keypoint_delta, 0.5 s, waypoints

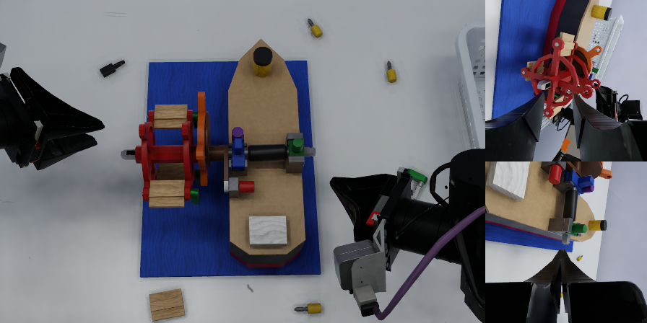R 123 710 249, -85 40 35, -17 -83 54, 0. L -188 708 324, 71 52 48, 44 -86 27, 30. Camera 860, 1 93 37, 100 -1 0

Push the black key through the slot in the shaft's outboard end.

R500500500 L483501526495527484478509510
